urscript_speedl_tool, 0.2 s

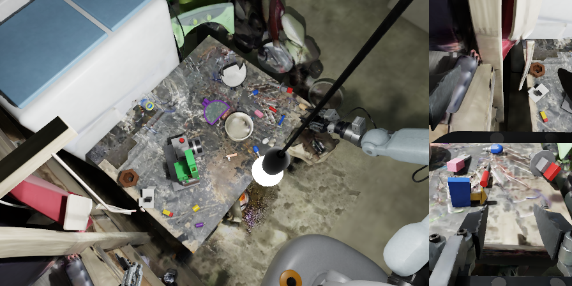R 382 1040 492, -70 42 58, 63 -4 78, 44. L -256 660 -74, -63 56 53, 65 1 76, 92. Camera 1099, 0 94 33, 100 0 0

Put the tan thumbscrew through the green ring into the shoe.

speedl(in_tool([-0.028, 0.059, -0.015, -0.06, 0.00, 0.07]), a=5) # right
rq_move(130) # right
speedl(in_tool([0.000, 0.000, 0.000, 0.00, 0.00, 0.00]), a=5) # left
rq_move(0) # left
